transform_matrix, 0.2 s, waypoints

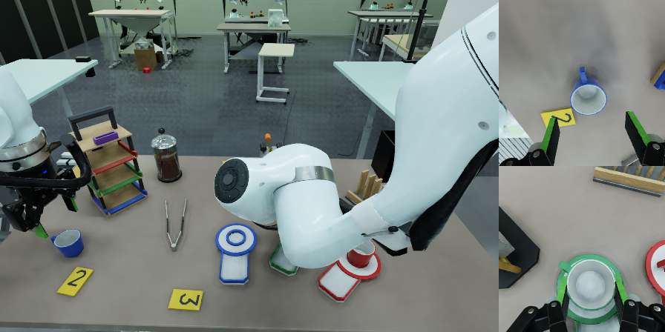R 405 -126 57, 50 -46 -73, -65 -76 3, 55. L 351 428 101, 0 -1 -100, 96 -29 1, 79. Camera -94 1 563, 83 1 -57, 1 -100 1
right matrix: 0.569 -0.652 0.501 0.405 -0.462 -0.757 -0.462 -0.126 0.680 0.032 -0.732 0.057; gripper: 0.055
left matrix: 0.289 0.957 0.005 0.351 0.957 -0.289 -0.005 0.428 -0.004 0.006 -1.000 0.101; gripper: 0.079

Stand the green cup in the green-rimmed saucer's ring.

right matrix: 0.570 -0.654 0.497 0.404 -0.465 -0.756 -0.461 -0.126 0.678 0.032 -0.735 0.047; gripper: 0.015
left matrix: 0.304 0.953 0.001 0.351 0.953 -0.304 -0.005 0.429 -0.005 0.002 -1.000 0.101; gripper: 0.080
